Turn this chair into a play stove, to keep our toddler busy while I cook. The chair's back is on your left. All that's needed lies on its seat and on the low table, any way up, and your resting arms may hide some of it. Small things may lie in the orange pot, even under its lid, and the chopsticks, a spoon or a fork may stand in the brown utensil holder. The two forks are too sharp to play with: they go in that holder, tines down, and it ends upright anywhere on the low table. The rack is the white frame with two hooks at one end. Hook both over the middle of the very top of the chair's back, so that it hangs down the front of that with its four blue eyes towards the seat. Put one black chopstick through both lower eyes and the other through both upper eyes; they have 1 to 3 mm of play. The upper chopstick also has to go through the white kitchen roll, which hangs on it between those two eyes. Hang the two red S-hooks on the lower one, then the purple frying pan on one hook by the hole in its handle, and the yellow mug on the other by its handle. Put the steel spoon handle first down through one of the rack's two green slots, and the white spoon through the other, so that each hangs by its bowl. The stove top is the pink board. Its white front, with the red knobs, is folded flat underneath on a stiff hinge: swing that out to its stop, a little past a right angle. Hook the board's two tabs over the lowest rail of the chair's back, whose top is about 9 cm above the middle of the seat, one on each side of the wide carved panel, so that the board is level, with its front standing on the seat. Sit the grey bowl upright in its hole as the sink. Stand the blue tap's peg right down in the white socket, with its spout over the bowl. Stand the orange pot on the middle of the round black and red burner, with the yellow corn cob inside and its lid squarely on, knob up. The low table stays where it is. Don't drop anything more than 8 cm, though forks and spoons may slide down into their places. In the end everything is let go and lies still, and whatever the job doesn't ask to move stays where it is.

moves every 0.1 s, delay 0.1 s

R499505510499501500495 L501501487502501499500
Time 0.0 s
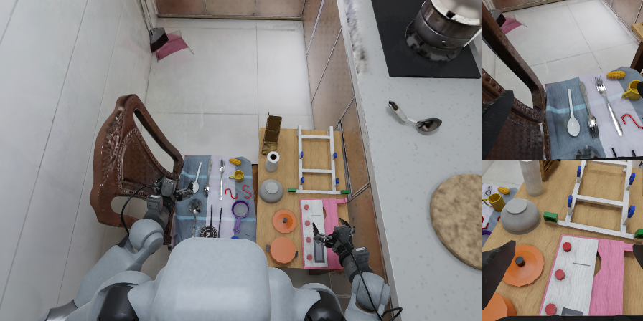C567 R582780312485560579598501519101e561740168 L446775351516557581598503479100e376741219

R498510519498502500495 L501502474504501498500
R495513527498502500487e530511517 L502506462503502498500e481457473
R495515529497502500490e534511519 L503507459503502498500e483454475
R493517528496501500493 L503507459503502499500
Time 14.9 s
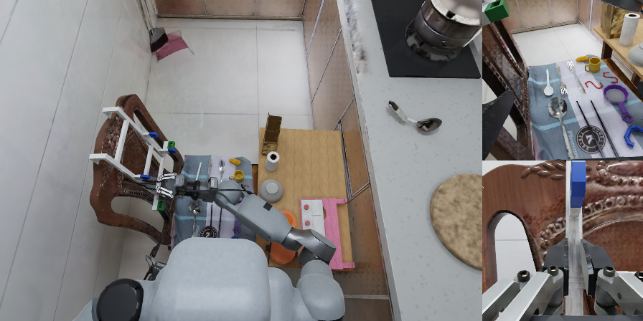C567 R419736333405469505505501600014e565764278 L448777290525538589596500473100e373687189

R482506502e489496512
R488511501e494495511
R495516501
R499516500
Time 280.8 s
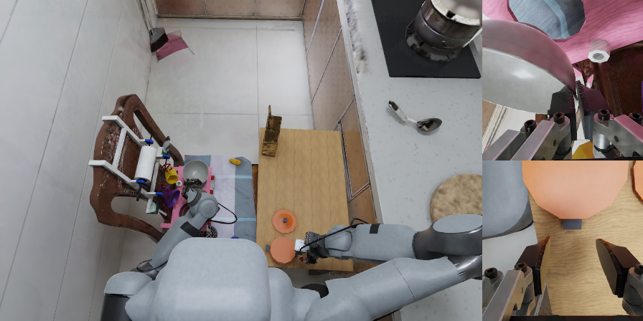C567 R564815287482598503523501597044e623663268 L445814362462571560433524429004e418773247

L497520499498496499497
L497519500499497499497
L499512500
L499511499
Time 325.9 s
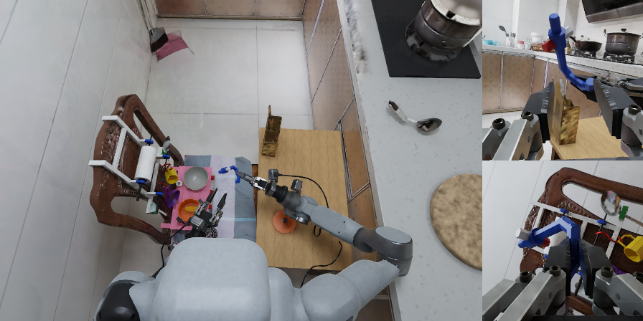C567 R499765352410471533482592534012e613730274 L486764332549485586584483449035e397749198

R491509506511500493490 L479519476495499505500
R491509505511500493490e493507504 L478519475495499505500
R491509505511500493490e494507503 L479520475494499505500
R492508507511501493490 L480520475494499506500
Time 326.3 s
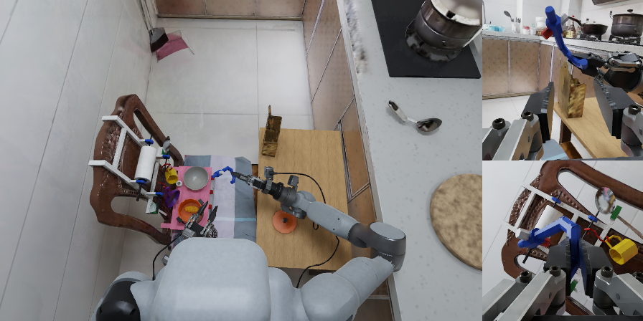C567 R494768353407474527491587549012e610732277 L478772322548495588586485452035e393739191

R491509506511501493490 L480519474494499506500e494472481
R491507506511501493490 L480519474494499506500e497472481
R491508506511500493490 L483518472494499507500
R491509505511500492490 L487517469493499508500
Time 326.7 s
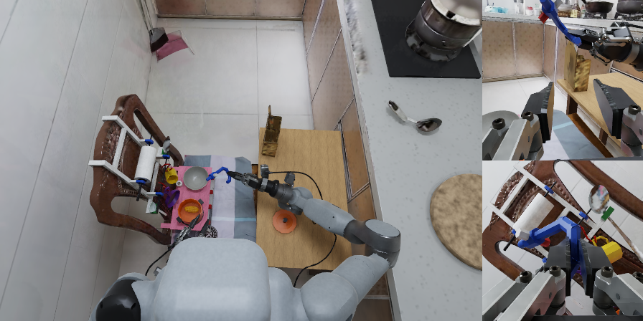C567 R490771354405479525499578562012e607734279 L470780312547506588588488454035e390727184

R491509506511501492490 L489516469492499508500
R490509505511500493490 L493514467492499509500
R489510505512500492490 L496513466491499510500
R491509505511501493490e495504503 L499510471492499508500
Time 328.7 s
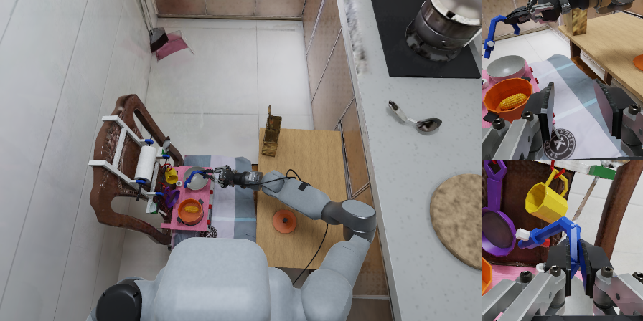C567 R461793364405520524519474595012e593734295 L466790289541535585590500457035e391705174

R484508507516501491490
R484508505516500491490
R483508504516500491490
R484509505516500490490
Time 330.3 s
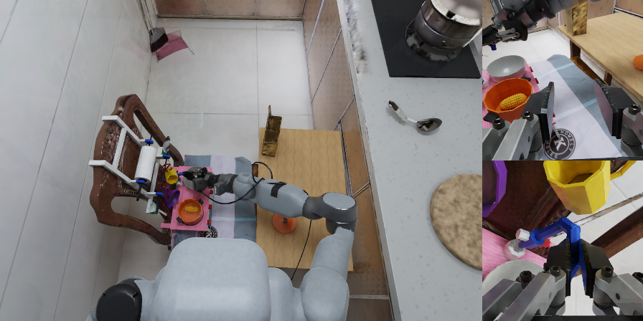C567 R443803367417541537498431572012e581735302 L466790289541535585590500457035e391705174

R498503502501500497490
hold
hold
hold
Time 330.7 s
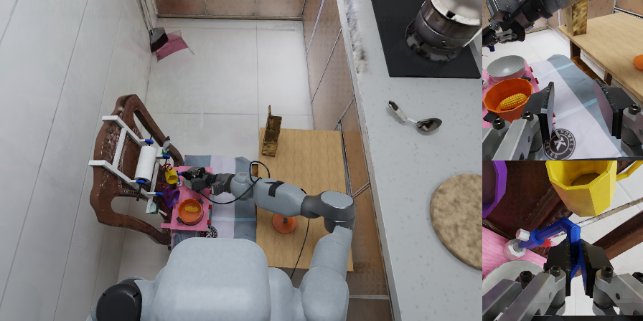C567 R442804367418544537495431572012e580735303 L466790289541535585590500457035e391705174

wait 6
R500502499
R500504498499500499490
R499505498499500497490
R497506498500500496490
R497503499
R498504498500500498490
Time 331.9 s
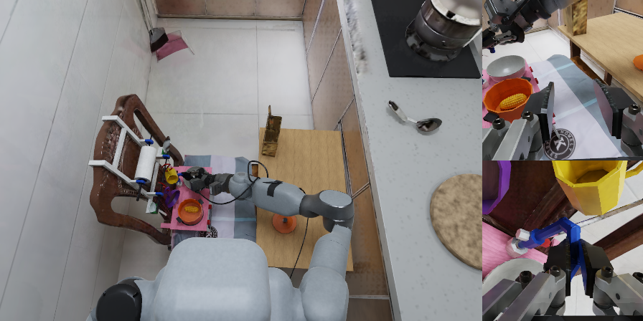C567 R442806367419546537493431572012e579734304 L466790289541535585590500457035e391705174

R498505499500500497490
R498503499
hold
hold
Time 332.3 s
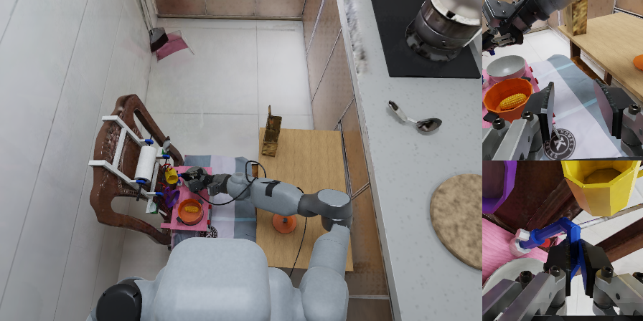C567 R441807367421548537491431572012e577734305 L466790289541535585590500457035e391705174

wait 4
R499503499501500499490
R498505499
R498504499501500499490
R499504500501500498490
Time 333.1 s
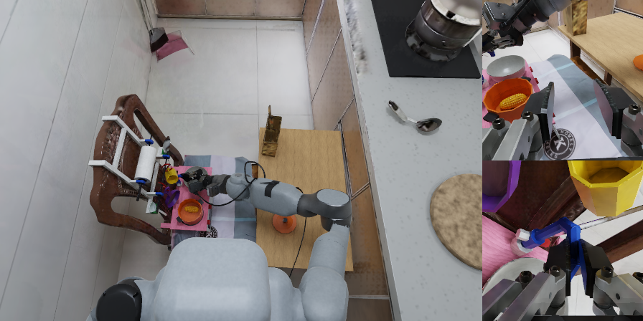C567 R441808366421549537490430571012e577734305 L466790289541535585590500457035e391705174

R498505500
R498503500
R500502500500501499522
R500501500500501499522
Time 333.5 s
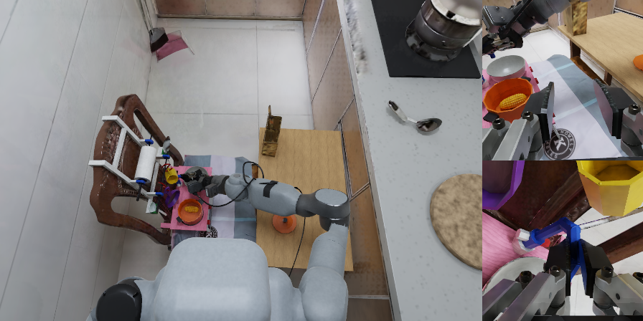C567 R440809366422551538489430570013e576735305 L466790289541535585590500457035e391705174

R499500499500500500519
R498500499500499501506
hold
hold
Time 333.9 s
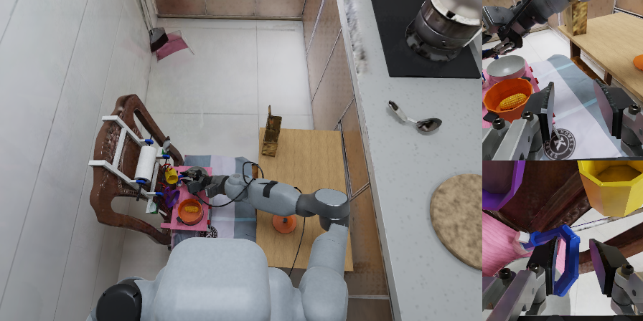C567 R440809366422550538489430570032e576735305 L466790289541535585590500457035e391705174

hold
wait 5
R509494495
R518488491
R526483488
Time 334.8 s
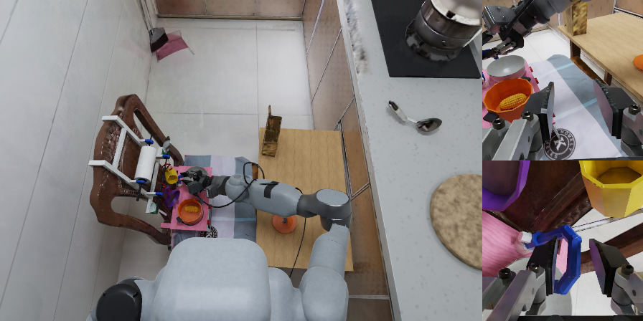C567 R442809365422550538489430571032e578734304 L466790289541535585590500457035e391705174

R526480486
R529486484498499498500
R532493484496498497500
R533495486496498497500e528491484
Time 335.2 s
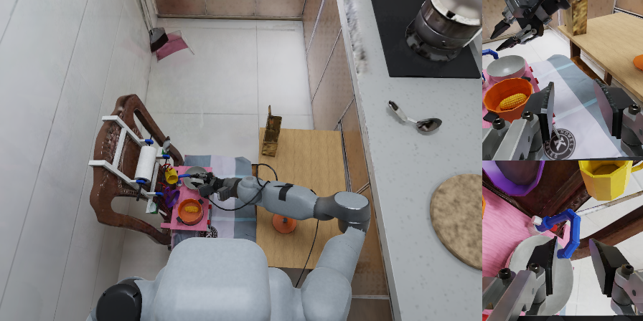C567 R454804360423553536487431572032e590729300 L466790289541535585590500457035e391705174

R534498487495498496500e526493483
R534499487494498496500
R534500488494498496500
R523500494496499498500
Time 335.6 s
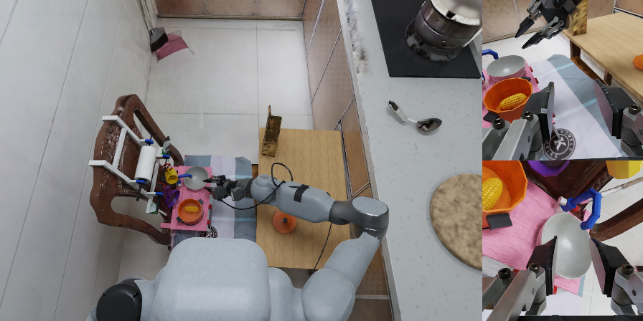C567 R468804355426560530481438576032e600725295 L466790289541535585590500457035e391705174

R523501493496498497500
R529503488495497496500
R538503490494498495500e519491484
R524502493496499497500e512496488
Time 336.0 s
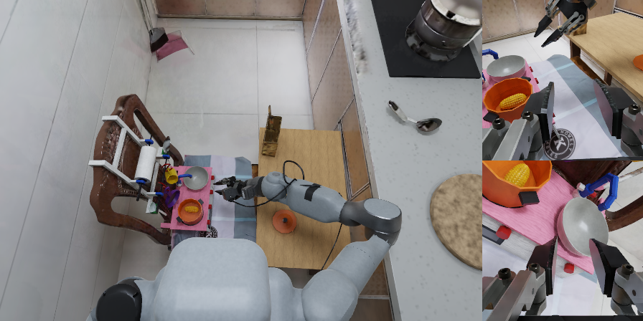C567 R479806351428566523475445579032e606721292 L466790289541535585590500457035e391705174

R522500494496499498500
R528501489495498496500
R538503490494498495500
R524501493496498497500
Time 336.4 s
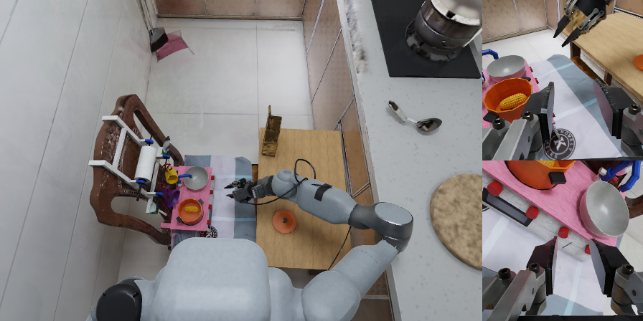C567 R490807347431571516470452582032e611718288 L466790289541535585590500457035e391705174

R524502494496499497500e509497489
R530503490495498496500e510497487
R538503491494499495500
R525501495496499497500
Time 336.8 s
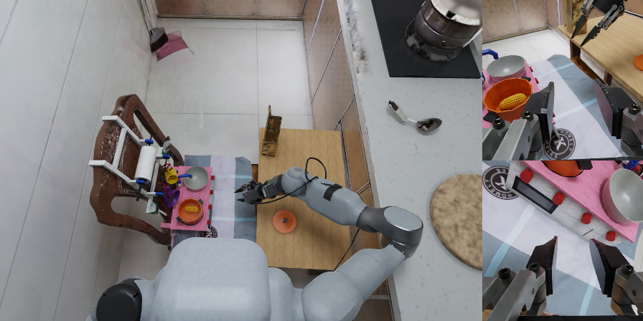C567 R501809343435575509465460584032e614715284 L466790289541535585590500457035e391705174

R525501496497499497500
R531503491495498496500
R538504490494499495500
R525502495496499497500
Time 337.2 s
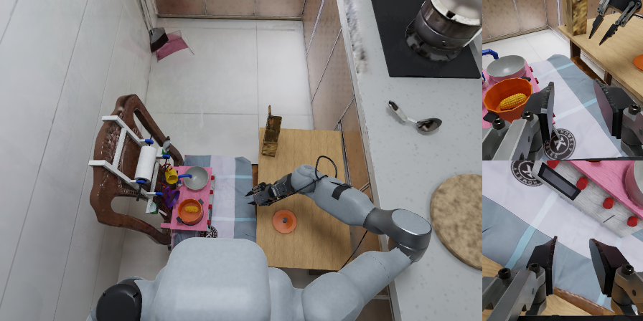C567 R512810339439579502460467586032e617713281 L466790289541535585590500457035e391705174

R525502494496499497505e505500492
R531503491494498496505e505500490
R538504491494499495500
R525502496497500497500
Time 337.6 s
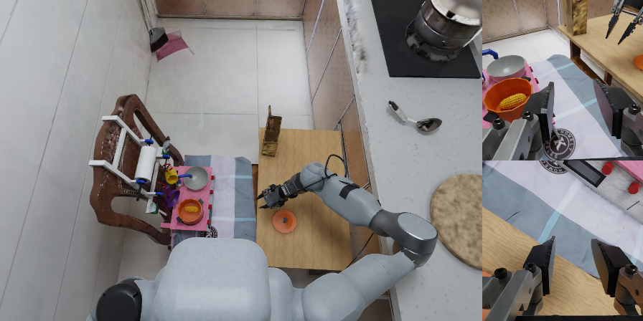C567 R524812335443582494456476586036e619712278 L466790289541535585590500457035e391705174

R525501494496499497500
R530502490494498496500
R538504491494499495500
R526503494496499496500
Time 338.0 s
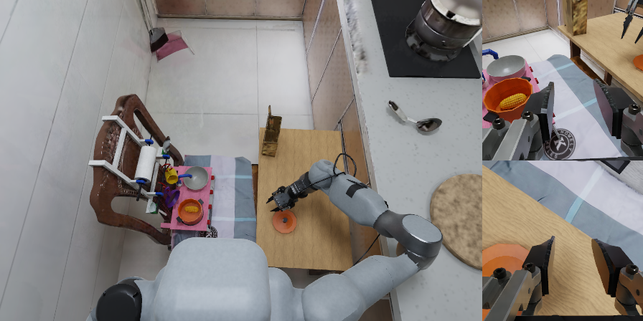C567 R535813332448584487453484587036e621710276 L466790289541535585590500457035e391705174

R525502493496499496500
R527502492496498497500e502502493
R529502493496499497500e503503493
R524502495496500497500
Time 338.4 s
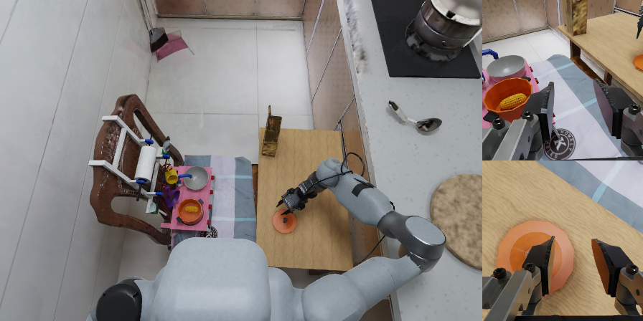C567 R545815328453586480449492586036e622709275 L466790289541535585590500457035e391705174

R516501497497500498500
R512500498498500498500
R511500497
R511500497499499499500
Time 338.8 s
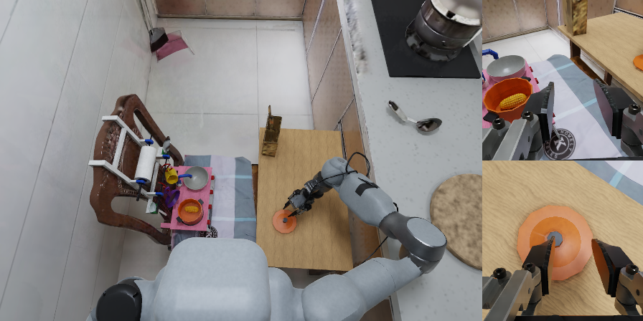C567 R551815327455586477449497586036e622710274 L466790289541535585590500457035e391705174

R511501497498499499500
R509500499
R506500499499500499500
R506499499
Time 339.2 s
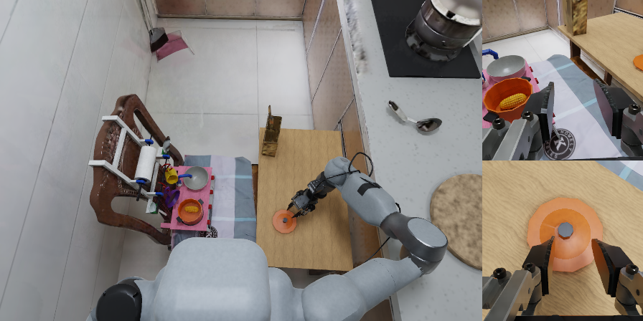C567 R555816326457587475448499585036e622709274 L466790289541535585590500457035e391705174

R507500498499500499500
R506500499
R504499499e500494503
R502499500e500494503
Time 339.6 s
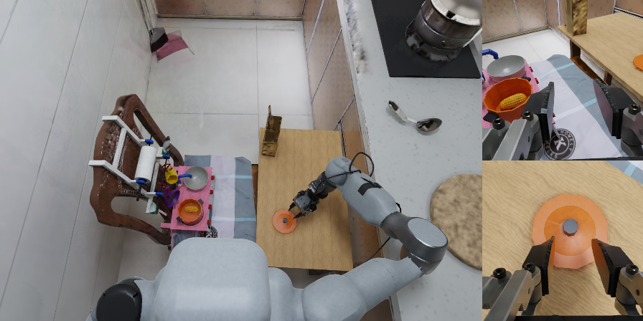C567 R557816325458587474447500585036e622709274 L466790289541535585590500457035e391705174

R502499501
hold
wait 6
R496509497500503500500
R492518495500506501500
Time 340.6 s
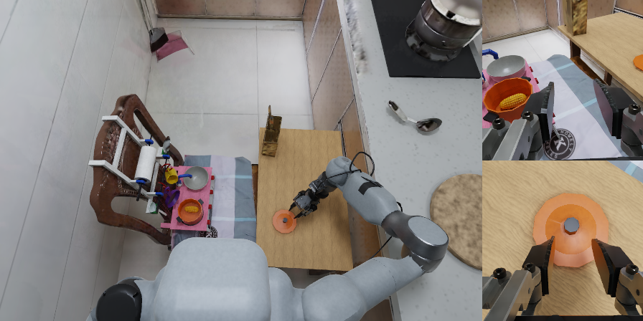C567 R557816326457587474448500586036e622708274 L466790289541535585590500457035e391705174

R494516492499504500500
R495513492
R493512496500501500500
R491513494
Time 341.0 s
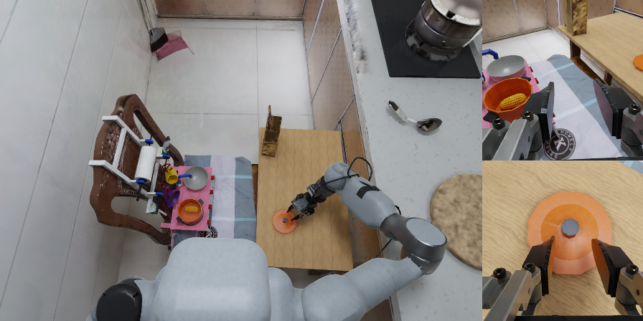C567 R555822324456587477453500588036e622709274 L466790289541535585590500457035e391705174

R493512494
R496507497
R497506497
R497507498
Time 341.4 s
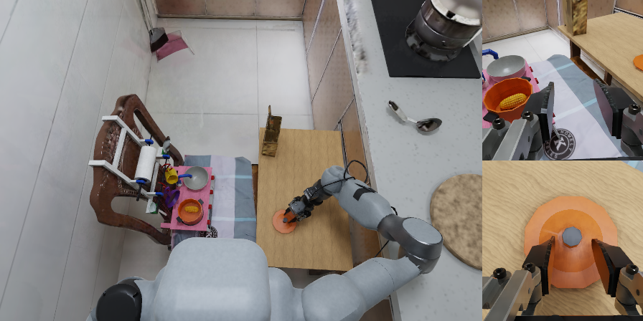C567 R553825323455586477454500589036e621711274 L466790289541535585590500457035e391705174

R496507497
R497507497
R497507498
R497506498
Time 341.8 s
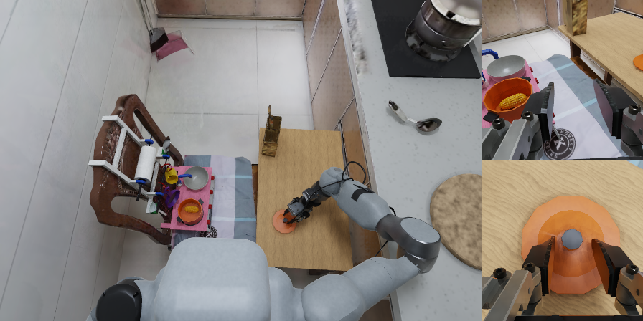C567 R552828322455586477454500589036e621712275 L466790289541535585590500457035e391705174

R498503498500500500463
R499502499500500500463
R499501499500500500475
R499501498500500500482
